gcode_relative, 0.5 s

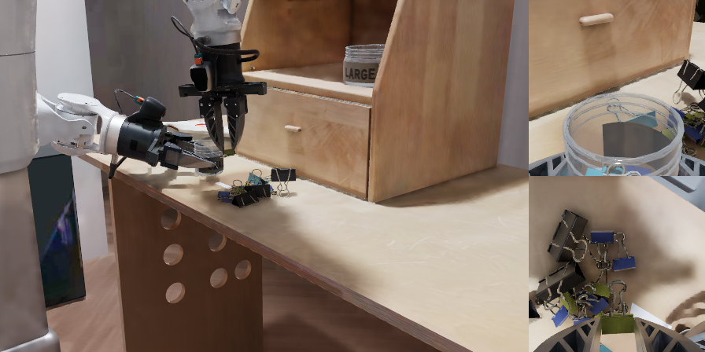R 365 -11 78, 4 -9 -99, -50 86 -10, 18. L 381 73 35, 69 -68 -26, -70 -71 0, 50. Camera -197 -792 323, 61 74 -29, 77 -64 -1

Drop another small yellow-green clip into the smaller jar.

T1 G91 G1 X19.3 Y78.5 Z6.5 A4.3 B2.3 C10.4 S12.5
T2 G91 G1 X0.0 Y0.0 Z0.0 A0.0 B0.0 C0.0 S8.8
